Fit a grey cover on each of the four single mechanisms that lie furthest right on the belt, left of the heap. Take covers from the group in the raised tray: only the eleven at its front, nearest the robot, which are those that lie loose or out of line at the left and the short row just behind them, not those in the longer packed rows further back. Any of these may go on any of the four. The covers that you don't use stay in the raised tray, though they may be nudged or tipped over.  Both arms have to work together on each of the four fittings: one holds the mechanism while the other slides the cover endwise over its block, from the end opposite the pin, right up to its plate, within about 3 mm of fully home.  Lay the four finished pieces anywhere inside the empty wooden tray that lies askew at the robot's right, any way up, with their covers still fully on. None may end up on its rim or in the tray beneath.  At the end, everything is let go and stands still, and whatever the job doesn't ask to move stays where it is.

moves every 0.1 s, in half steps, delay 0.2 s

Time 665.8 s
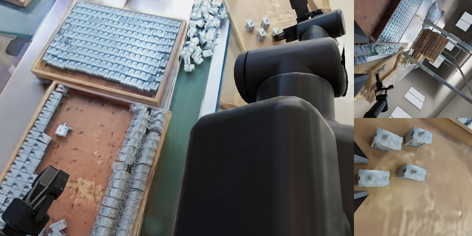C564 R607706445475582551590500544039e588636343 L438643285541506591576442470045e456593176

R508472497
R507472496
R505474496
R506472498
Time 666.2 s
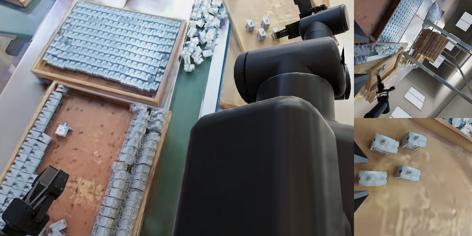C564 R607701445475582551590501544039e589636341 L438643285541506591576442470045e456593176

R508472497
R508484497
R506494498
R506500498
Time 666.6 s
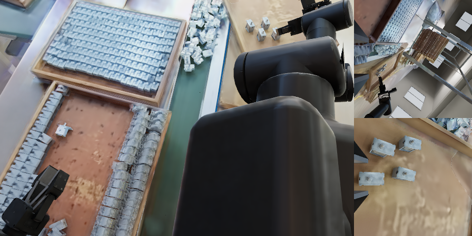C564 R607696445475582551590500544039e590636340 L438643285541506591576442470045e456593176

R506500498
R504500499
R504498499
hold
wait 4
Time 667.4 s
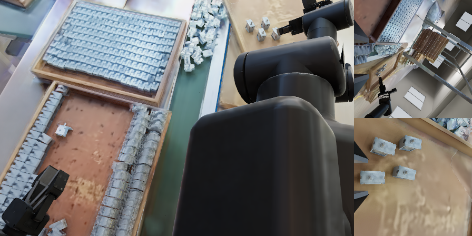C564 R608696444475582551590500544039e591635339 L438643285541506591576442470045e456593176

hold
hold
hold
hold
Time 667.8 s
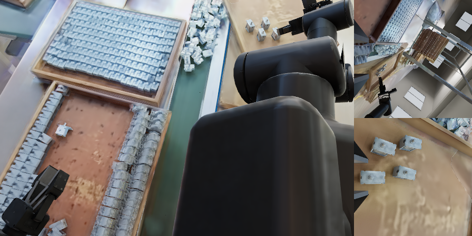C564 R608696444475582551590500544039e591635339 L438643285541506591576442470045e456593176

hold
hold
hold
hold
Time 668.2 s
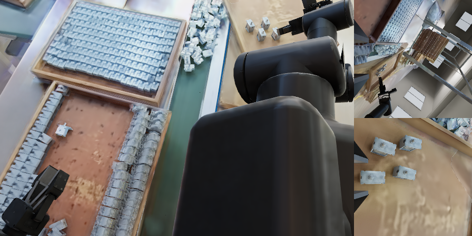C564 R608696444475582551590500544039e591635339 L438643285541506591576442470045e456593176

hold
hold
hold
hold
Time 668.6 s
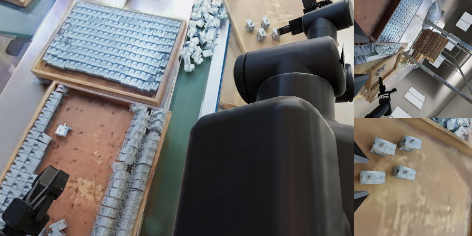C564 R608696444475582551590500544039e591635339 L438643285541506591576442470045e456593176

done
